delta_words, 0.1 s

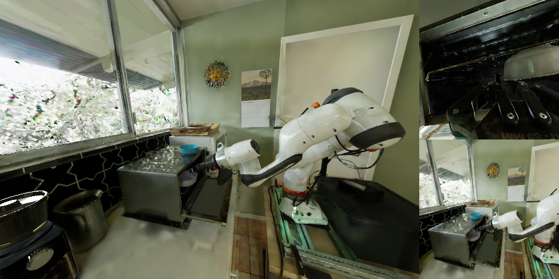R -99 287 608, -83 44 35, -47 -21 -86, 24. Camera 480, -1 20 98, 100 4 0

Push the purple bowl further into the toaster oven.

R up 4 away 1 tipaway 0 open 1
